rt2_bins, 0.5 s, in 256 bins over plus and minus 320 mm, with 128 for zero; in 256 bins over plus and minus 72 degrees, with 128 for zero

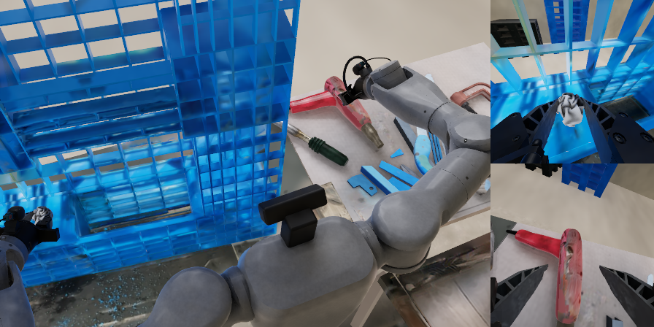R 574 -470 119, 64 -7 -77, 13 -97 20, 82. L 399 445 244, 77 -33 -54, -39 -92 1, 38. Camera -310 234 1276, 53 -21 -82, -37 -93 0

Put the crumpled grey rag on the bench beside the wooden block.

0 128 128 128 128 128 128 3 127 128 131 129 129 128 161
